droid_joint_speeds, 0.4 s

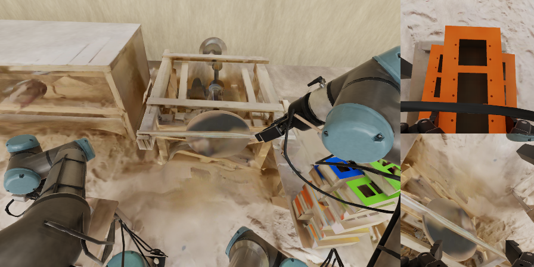R joints 55 -127 95 -65 -59 -76, 325 -147 494, 38 37 -85, -68 73 1, 87. L joints 125 -93 119 -105 -79 39, 204 615 137, -26 5 -96, 9 100 3, 82. Camera -71 37 896, 68 2 -73, 4 -100 1

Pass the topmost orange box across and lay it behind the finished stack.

[0.15, 0.06, -0.10, 0.09, 0.01, -0.09, 0.00, 0.05, -0.03, -0.14, 0.23, -0.11, -0.42, 0.20]
